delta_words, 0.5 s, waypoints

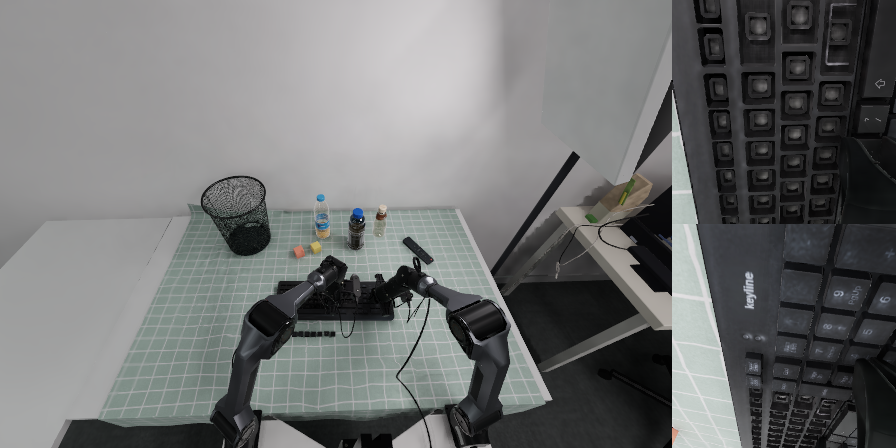R 122 879 431, -42 90 11, 9 17 -98, 0. L -14 881 421, -2 100 -2, -1 -2 -100, 13. Camera 918, 0 74 67, 100 0 0

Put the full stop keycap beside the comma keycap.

R right 13 down 23 near 14 tipnear 3 ccw 1 tipright 3 L right 18 up 15 near 79 tipaway 0 close 13
